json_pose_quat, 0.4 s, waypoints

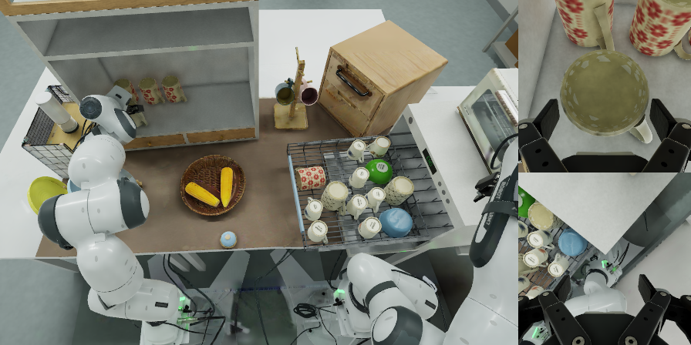R 137 -585 431, -1 0 -100, -73 -68 1, 88. L 734 533 184, 63 9 -77, 16 -99 1, 88. Camera -89 18 1090, 49 -2 -87, -5 -100 0
{"right": {"position": [0.137, -0.585, 0.431], "rotation": [0.003, 0.917, -0.398, -0.002], "gripper": 0.088}, "left": {"position": [0.734, 0.533, 0.184], "rotation": [0.021, -0.938, -0.078, -0.338], "gripper": 0.088}}

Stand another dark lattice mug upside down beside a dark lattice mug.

{"right": {"position": [0.136, -0.585, 0.431]}, "left": {"position": [0.651, 0.506, 0.205], "rotation": [0.018, -0.939, -0.049, -0.339]}}
